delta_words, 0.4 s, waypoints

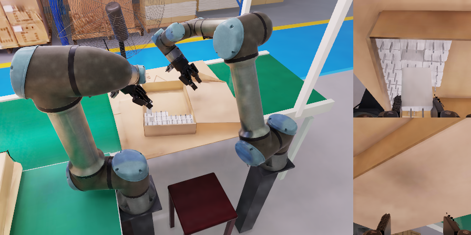R 110 742 1069, 64 71 -30, 43 0 91, 60. L -122 738 907, 68 73 -5, -7 13 99, 33. Camera 906, 0 67 74, 100 -1 0

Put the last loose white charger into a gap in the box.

R right 0 open 1 L right 9 down 2 near 7 tipnear 2 ccw 1 tipright 1 close 33
